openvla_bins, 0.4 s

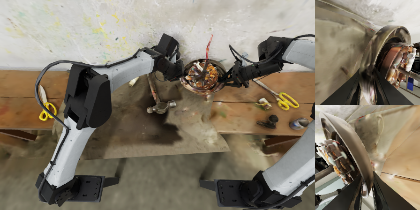R 298 -108 574, -60 19 78, 73 52 44, 21. L 125 -141 616, 70 14 70, 72 -21 -67, 25. Camera 546, -1 -48 -88

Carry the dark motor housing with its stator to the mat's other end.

128 126 126 128 128 128 0 128 126 126 129 128 128 0
